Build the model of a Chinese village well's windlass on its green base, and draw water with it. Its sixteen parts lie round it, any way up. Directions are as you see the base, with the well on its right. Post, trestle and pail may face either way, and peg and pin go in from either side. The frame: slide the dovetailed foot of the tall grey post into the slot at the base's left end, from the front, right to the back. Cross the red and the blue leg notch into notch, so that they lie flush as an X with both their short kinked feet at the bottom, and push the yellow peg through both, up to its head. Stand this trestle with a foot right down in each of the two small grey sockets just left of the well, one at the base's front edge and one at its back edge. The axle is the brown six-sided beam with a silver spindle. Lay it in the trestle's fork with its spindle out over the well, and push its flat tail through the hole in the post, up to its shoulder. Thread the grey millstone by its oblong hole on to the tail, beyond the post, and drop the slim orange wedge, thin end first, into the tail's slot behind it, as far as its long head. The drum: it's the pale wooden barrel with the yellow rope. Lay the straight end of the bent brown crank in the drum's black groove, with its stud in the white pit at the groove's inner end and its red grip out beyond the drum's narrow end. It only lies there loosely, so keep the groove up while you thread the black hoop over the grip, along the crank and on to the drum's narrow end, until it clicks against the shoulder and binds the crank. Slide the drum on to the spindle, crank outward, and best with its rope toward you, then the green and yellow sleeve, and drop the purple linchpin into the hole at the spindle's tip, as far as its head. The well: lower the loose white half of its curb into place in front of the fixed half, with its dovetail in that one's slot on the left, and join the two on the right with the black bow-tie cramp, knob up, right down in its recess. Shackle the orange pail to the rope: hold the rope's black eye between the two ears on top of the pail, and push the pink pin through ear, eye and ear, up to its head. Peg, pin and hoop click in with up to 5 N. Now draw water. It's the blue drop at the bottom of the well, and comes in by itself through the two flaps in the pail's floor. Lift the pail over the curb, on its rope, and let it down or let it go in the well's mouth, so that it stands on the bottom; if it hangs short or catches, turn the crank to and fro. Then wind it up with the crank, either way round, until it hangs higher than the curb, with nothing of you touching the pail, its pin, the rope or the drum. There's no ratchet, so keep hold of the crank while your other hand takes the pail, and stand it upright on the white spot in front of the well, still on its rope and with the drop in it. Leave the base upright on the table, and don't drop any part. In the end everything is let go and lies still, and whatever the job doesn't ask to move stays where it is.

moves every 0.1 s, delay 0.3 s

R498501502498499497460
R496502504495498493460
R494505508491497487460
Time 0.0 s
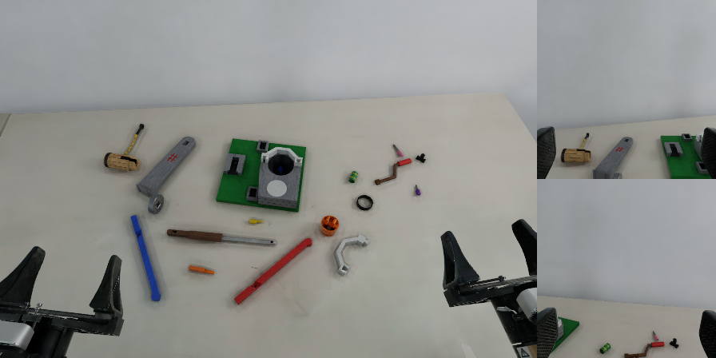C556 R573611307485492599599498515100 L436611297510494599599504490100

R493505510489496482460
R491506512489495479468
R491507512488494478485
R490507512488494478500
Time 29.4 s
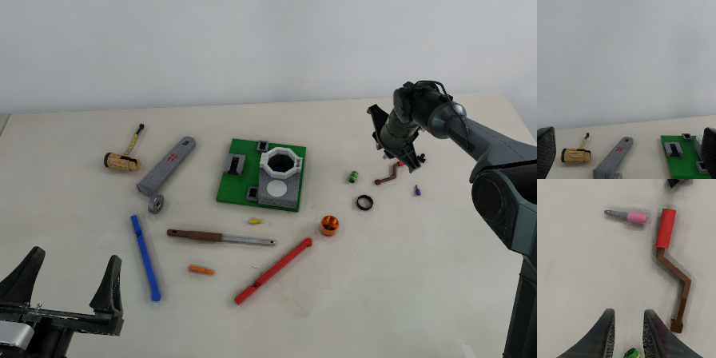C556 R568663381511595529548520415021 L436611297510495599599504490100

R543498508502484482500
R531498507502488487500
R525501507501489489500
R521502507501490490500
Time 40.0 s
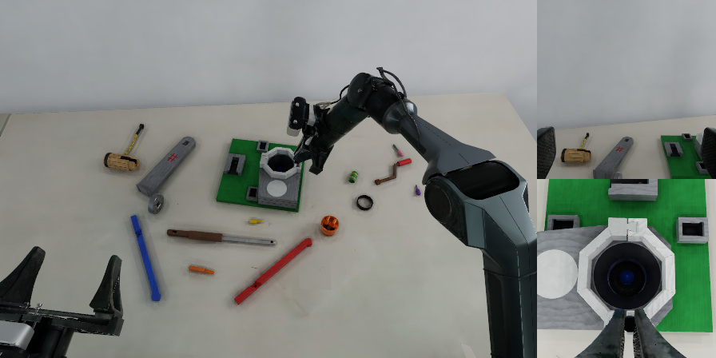C556 R514658375450586509515499599008 L436611297510495599599504490100

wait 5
R500499499
R500499497
R500499497
R500499498
R500498498
R501497499
R501497499
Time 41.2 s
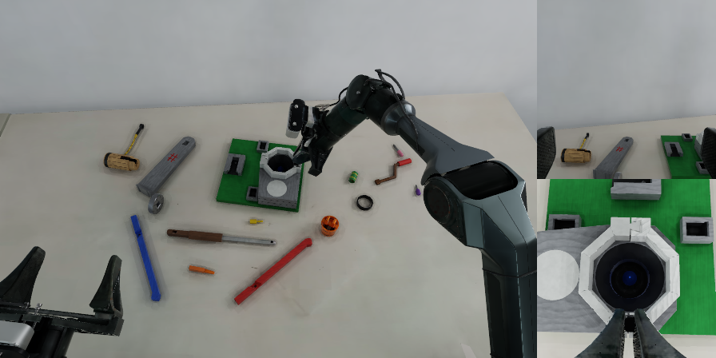C556 R514659374450586508515500599008 L436611297510495599599504490100

R500498499
hold
hold
hold
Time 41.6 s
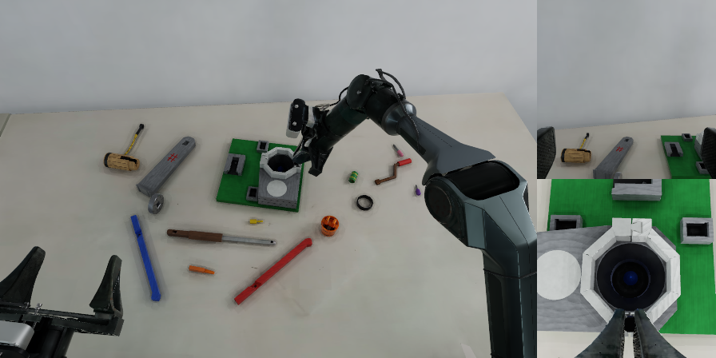C556 R514659374450586508515499599008 L436611297510495599599504490100

hold
R501502501
R502504501
R502505501
R502506501
R502506501
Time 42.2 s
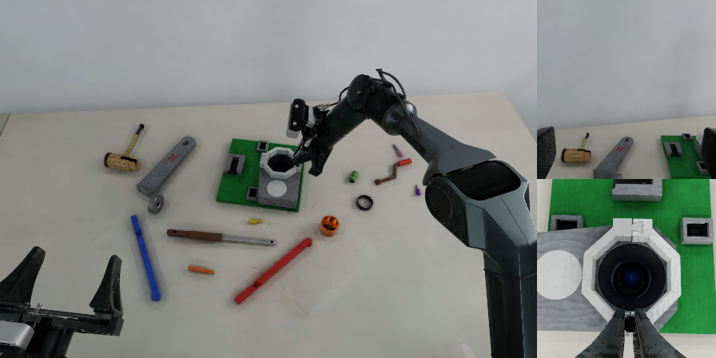C556 R514659374450586508515499599008 L436611297510495599599504490100

R502507501
R502508501
R502509501
R502509501
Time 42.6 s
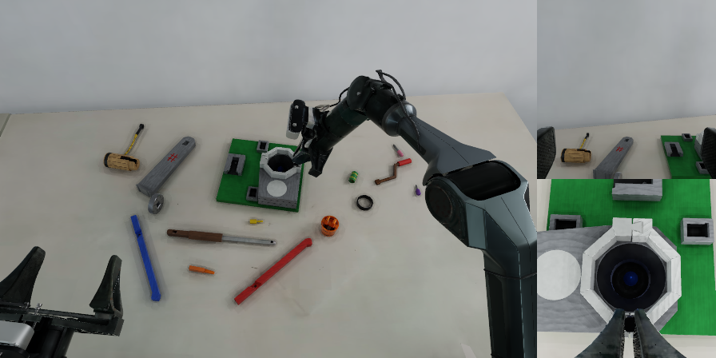C556 R514659374449586509515499599008 L436611297510495599599504490100

R502508500
R502508500
R502508500
R502508500
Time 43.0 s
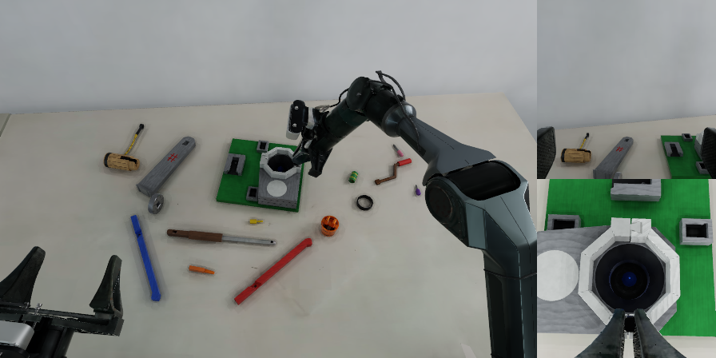C556 R514659374449586509515498599008 L436611297510495599599504490100

R502508500
R502507500
R501507499
R501506499
R500500500500500500493
hold
R500500500
hold
R500501498
R500502497499500499493
R502504498
R504506498
R505507498
R505508496
R504509494
R503510492
R502510492
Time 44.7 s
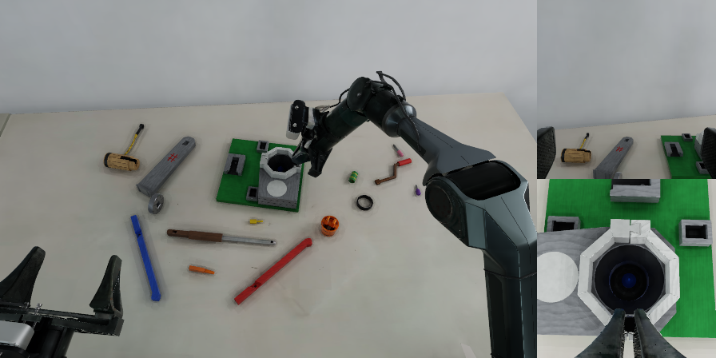C556 R513659374448585510515498599008 L436611297510495599599504490100

R500510491
R500510492497499498493
R500510493497499498493
R501510495497499498493
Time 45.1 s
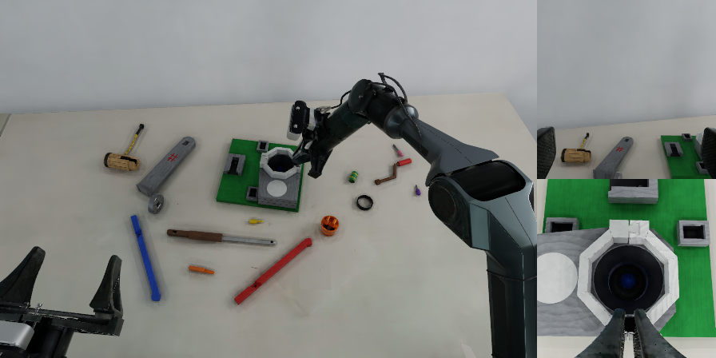C556 R513659374448584511516497599008 L436611297510495599599504490100

R503510498497499498493
R505510498497499498493
R507509497497499498493
R507509496498500498493
R508510494498500498493
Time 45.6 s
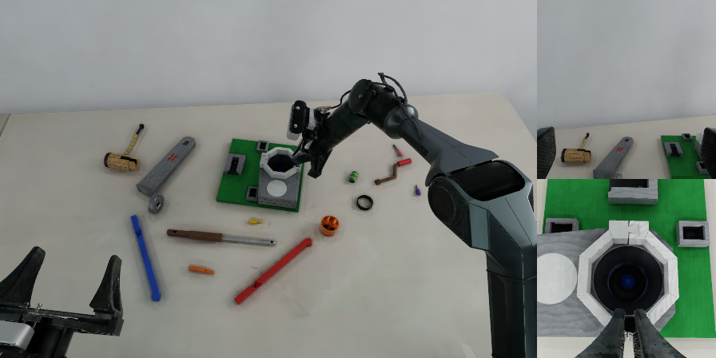C556 R513659374448584511516497599008 L436611297510495599599504490100

R505510492498499498493
R503510490498499497493
R503510489497499497493
R501510490497498497493
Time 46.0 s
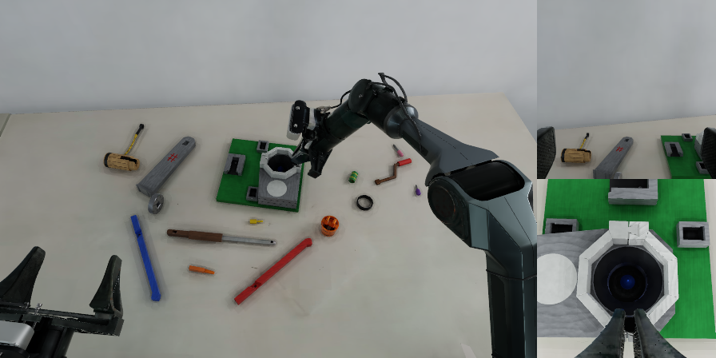C556 R513659375447584511516497599008 L436611297510495599599504490100

R500510490496498497493
R499510493496498497493
R498510496497498497493
R501510497497499497493
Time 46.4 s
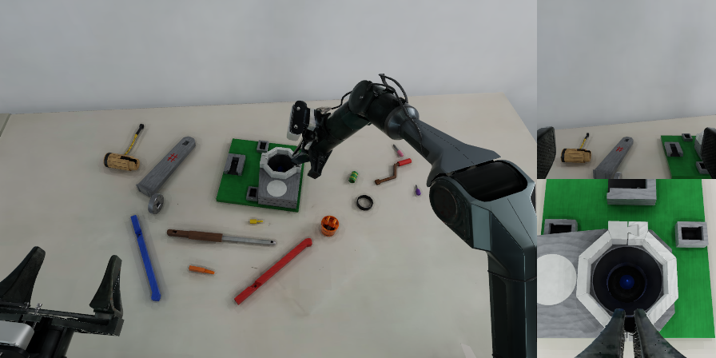C556 R513659374447584512517496598008 L436611297510495599599504490100

R503510499497499497493
R505510499497500498493
R507510498497500498493
R510509497498500498493
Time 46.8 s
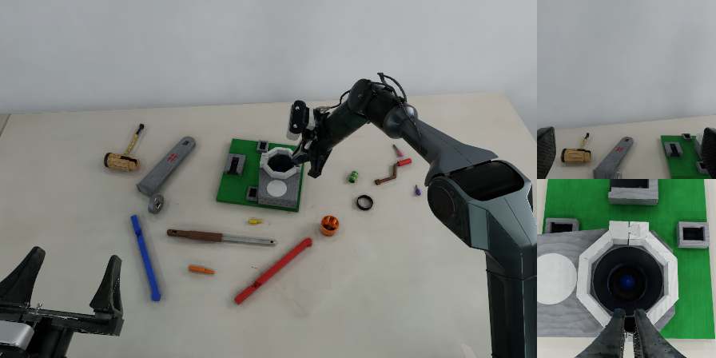C556 R513659375448584511515497599008 L436611297510495599599504490100

R506508496498500498493
R503508496497500497493
R501507496497499497493
R501507496497499497493
R502507497498500498493
R502507497
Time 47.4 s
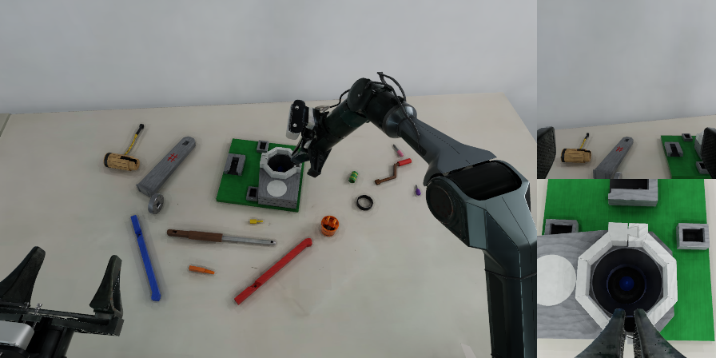C556 R513659375447584510515497599008 L436611297510495599599504490100

R502507497
R502507497498500498493
R503507497498500498493
R502506497
R502506497
R502506497
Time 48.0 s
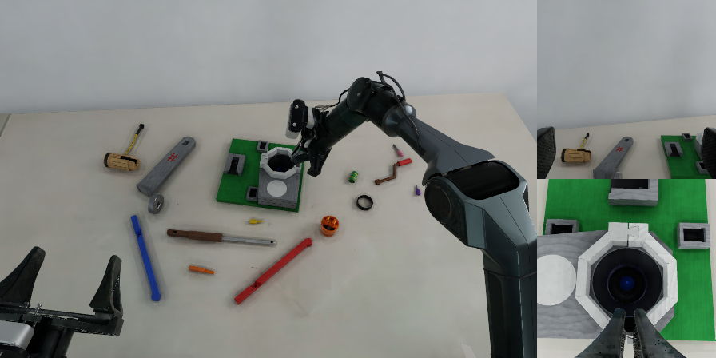C556 R513659375448585510515498599008 L436611297510495599599504490100

R502496497
R502487497
R502488497
R501489498
R499492500
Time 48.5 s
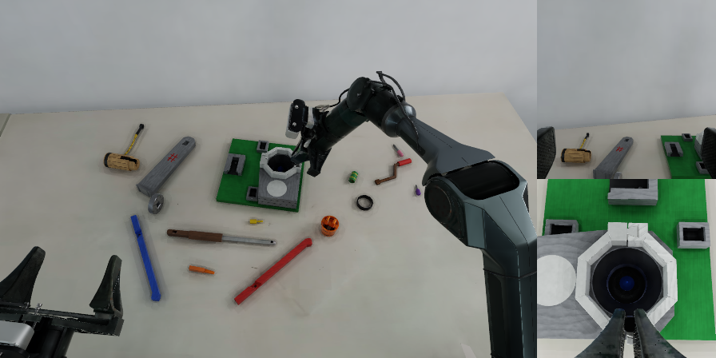C556 R513659375448585509516498599008 L436611297510495599599504490100

R499495501501500500493
R499495501
R499494500
R499494500
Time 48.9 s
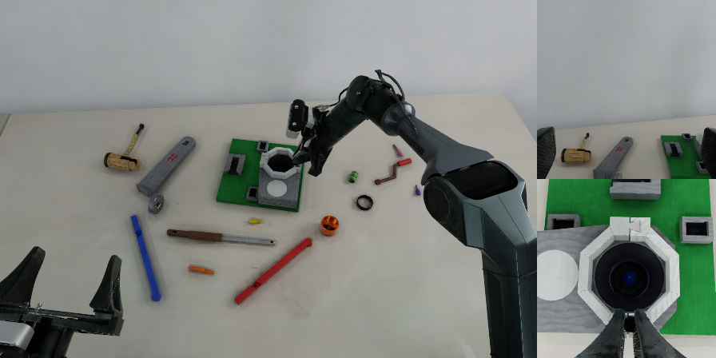C556 R514659374450586508515499599008 L436611297510495599599504490100

R499495500
R499495500
R499494500
R499495500
R499495500
R499495500
R499495500
R499495500
R499496500
R499496501
R499496500
R500496500
R500497501
R500497501
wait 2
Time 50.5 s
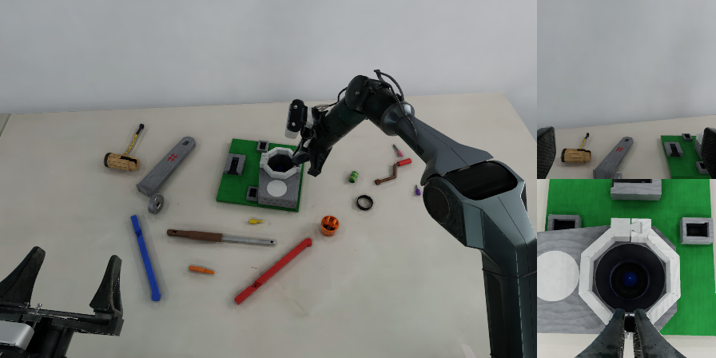C556 R513659374450586509515499599008 L436611297510495599599504490100

R502498501
R504498501501501501493
R503498500
R502500500
R501501501
R501501502
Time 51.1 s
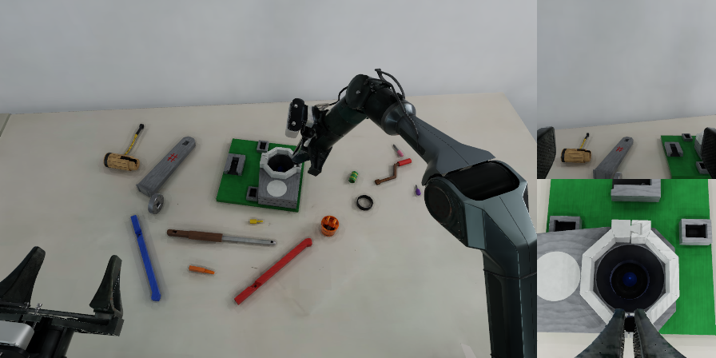C556 R514658374450586509515499599008 L436611297510495599599504490100

R501501502
R501501502
R501501502
R501500502
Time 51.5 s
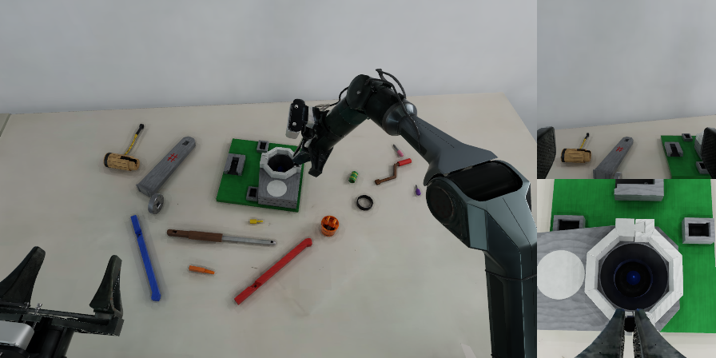C556 R514658373450586509515499599008 L436611297510495599599504490100

hold
hold
hold
R500502500
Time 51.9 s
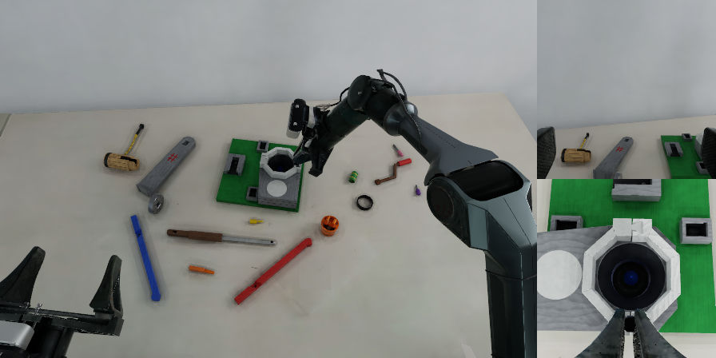C556 R514658374450586509516498599008 L436611297510495599599504490100

R500504500499499500493
R500505500
R500506500
R500507500
R499507500
R499508500
R499508501
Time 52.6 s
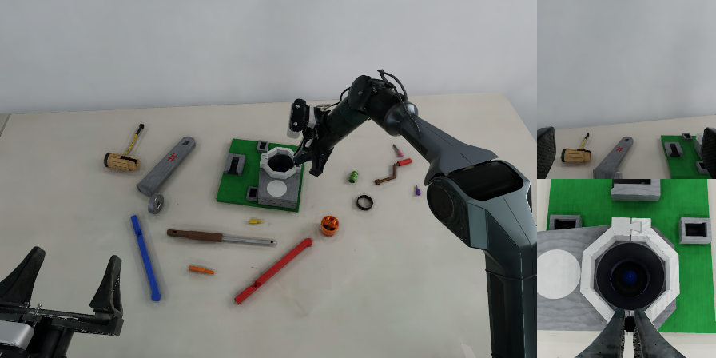C556 R514659374449586509515499599008 L436611297510495599599504490100

R499507501
R500507501
R500507501
R500507501
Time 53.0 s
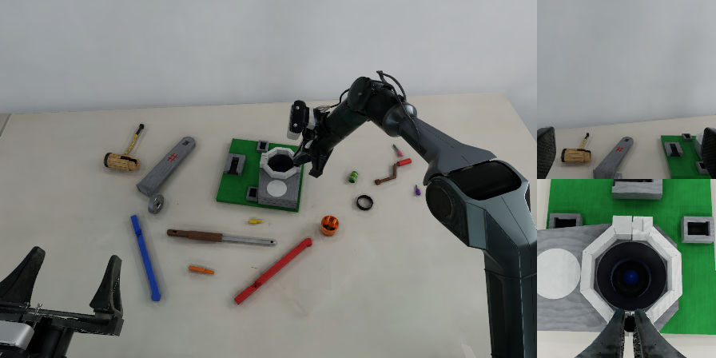C556 R514659374449586509515499599008 L436611297510495599599504490100

R500507500
R500507500
R500506500
R500506500
R500506499
R501506499
R501505499
R500500500500500500493
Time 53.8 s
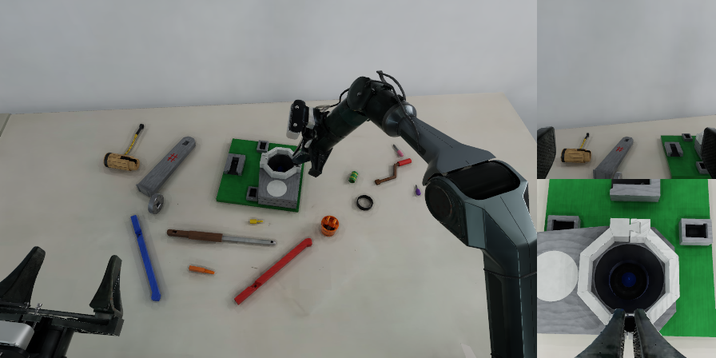C556 R514659374449585509515498599008 L436611297510495599599504490100

hold
R500500500
hold
R500500498
R499501496
R501503496
R503505497
R504506496499500499493
R504508494
R503509492
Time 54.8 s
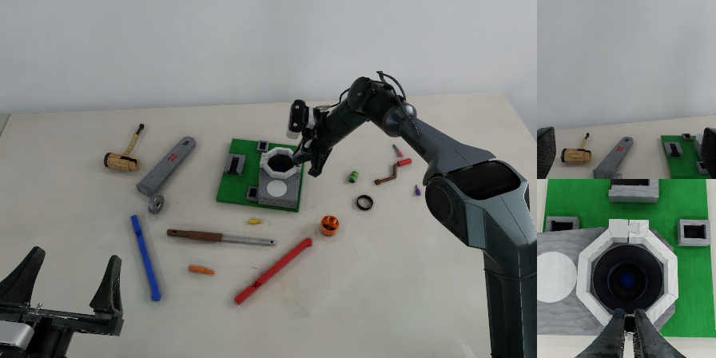C556 R513659375448585510515498599008 L436611297510495599599504490100

R501509491
R500510491
R499510491497499498493
R500510492497499498493
